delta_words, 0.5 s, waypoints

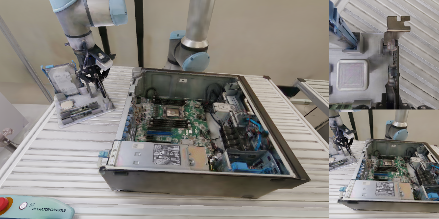R -250 391 507, 4 100 8, 84 -8 54, 15. Camera 484, 6 72 69, 100 -8 0

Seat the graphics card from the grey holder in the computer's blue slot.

R left 5 up 154 near 11 tipaway 0 close 15
